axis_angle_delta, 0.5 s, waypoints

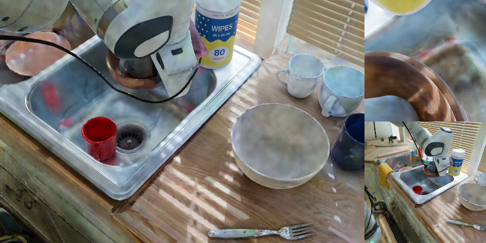R 551 74 256, 13 28 -95, -44 -85 -31, 12. Camera 62 -380 900, 51 39 -77, 61 -79 0

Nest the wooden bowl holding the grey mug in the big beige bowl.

position: -4.6 -20.7 11.6; rotation: -0.20 0.03 -0.98 8.2; gripper: 0.0
